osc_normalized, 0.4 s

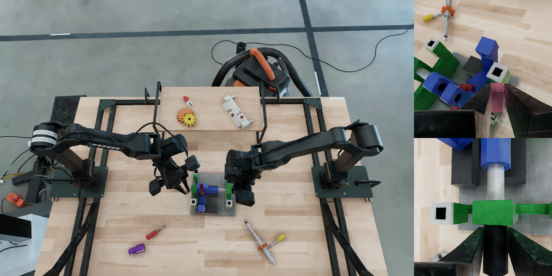R -51 -92 89, -28 38 -88, 95 -4 -31, 20. L -62 83 133, -54 -49 -68, -48 85 -23, 12. Camera -295 -10 1042, 43 2 -90, 0 -100 -2

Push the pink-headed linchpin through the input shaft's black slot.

[0.000, 0.000, 0.000, 0.000, 0.000, 0.000, 0.79, 0.012, -0.016, -0.003, 0.198, -0.009, -0.395, 1.00]
